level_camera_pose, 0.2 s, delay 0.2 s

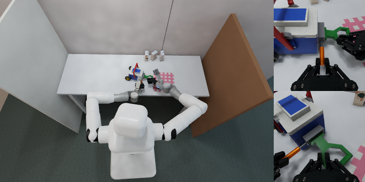R 120 1202 761, -55 50 67, 81 14 57, 8. L 50 1192 711, 24 49 84, 96 0 -28, 11. Camera 1245, 1 89 46, 100 -1 0
R530801440445550567581514557008 L512798428524549584596500472011

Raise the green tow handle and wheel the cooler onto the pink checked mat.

R530801440445550567581514557000 L514798431523548584596500473000
